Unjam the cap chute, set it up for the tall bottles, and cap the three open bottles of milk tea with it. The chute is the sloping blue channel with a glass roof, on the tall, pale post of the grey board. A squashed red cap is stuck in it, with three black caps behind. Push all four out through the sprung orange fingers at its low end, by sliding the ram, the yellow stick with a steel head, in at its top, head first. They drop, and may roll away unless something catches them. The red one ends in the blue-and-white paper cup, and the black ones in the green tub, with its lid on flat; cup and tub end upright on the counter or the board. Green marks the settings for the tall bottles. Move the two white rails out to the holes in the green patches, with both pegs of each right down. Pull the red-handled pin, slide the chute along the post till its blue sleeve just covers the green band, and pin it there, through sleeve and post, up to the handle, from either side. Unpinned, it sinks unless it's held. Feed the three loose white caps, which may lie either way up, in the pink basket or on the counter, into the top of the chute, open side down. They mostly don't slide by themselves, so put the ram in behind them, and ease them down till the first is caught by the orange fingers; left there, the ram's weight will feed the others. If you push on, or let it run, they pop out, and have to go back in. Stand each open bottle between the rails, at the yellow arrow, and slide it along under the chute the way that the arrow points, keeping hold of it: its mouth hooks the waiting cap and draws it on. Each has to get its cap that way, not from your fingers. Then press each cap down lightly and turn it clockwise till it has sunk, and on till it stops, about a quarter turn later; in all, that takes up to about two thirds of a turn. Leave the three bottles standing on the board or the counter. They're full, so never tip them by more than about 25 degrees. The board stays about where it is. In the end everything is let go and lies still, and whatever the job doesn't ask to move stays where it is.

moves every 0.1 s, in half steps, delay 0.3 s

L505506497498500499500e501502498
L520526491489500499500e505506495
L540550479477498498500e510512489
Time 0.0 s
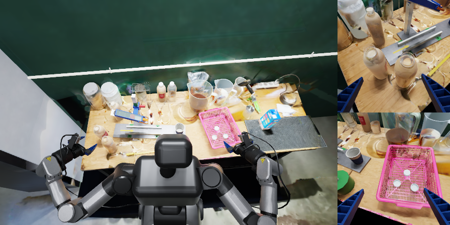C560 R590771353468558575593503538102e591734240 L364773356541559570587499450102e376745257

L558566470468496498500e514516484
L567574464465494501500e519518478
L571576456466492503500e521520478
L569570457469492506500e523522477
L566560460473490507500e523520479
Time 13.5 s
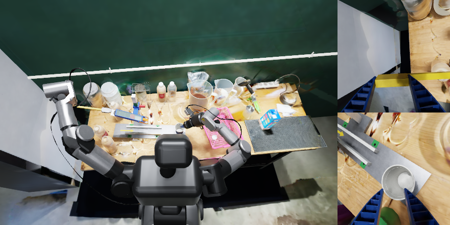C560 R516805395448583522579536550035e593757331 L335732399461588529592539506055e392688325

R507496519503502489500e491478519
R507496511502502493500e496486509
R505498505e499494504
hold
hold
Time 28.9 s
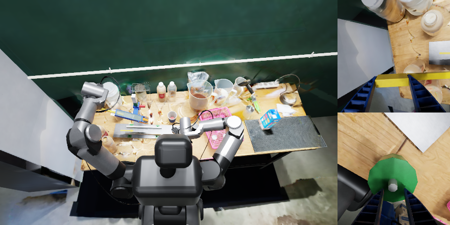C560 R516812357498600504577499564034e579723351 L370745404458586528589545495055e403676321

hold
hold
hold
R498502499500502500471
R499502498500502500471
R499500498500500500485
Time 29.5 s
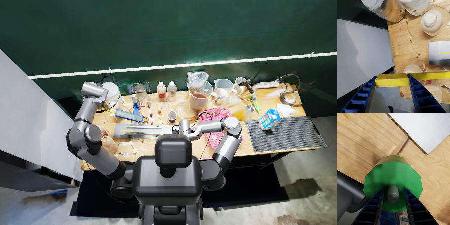C560 R516818357498600503577500564034e578727352 L370745404458586528589545495055e403676321

R500500500500500500489
R500500500500500500489
R500500500500500500489
hold
hold
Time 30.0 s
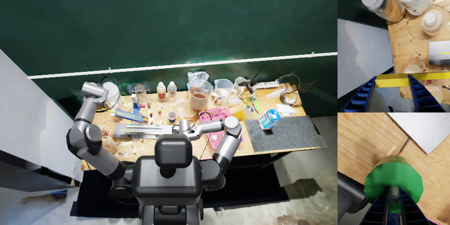C560 R516818357498600503578500563018e578726352 L370745404458586528589545495055e403676321

R500476500
R500452500
R495416526
R491396546e492414492
R492432539e492434494
R499476521
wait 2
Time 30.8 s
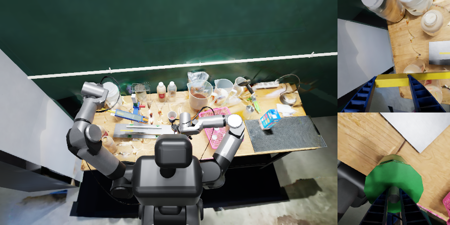C560 R515802360498600502577500563018e578717351 L370745404458586528589545495055e403676321

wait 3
R498502507e497502503
R490508525501504502490e489508507
R481516546499512502490e481518513
R478526564499516502490e472530520
R477536576501520502490e466536521
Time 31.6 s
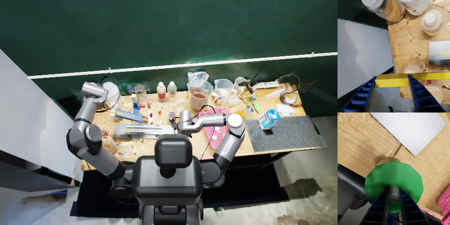C560 R515801363498600503578500563018e577714351 L370745404458586528589545495055e403676321

R478544580501522502490e461540523
R484550581498524501490e458544521
R493552574498524499490e459544517
R499552566499522498490e462542514
R504548553499518498490e468536511
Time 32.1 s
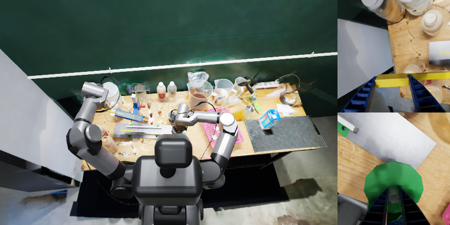C560 R509809381496600504587501549018e570721355 L370745404458586528589545495055e403676321

R505538536499514498490e475528507
R504524522499508498490e483518505
R500512508e490510503
R500506500
hold
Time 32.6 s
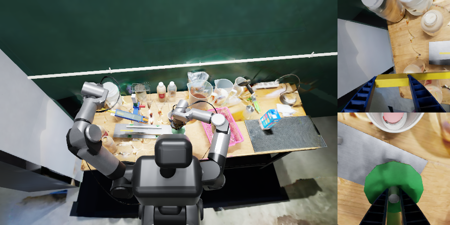C560 R509819395498600504594500535018e562730358 L370745404458586528589545495055e403676321

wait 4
R500512500
R498524501
R500530500
R502530499
R502530499e490500503
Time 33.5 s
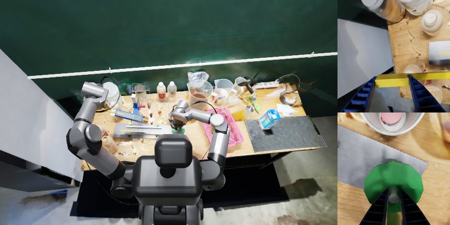C560 R509822396498600504594500534018e561731358 L370745404458586528589545495055e403676321

R502532499e488498503
R505524503
R502516501
R500514500
R502510499500500500518
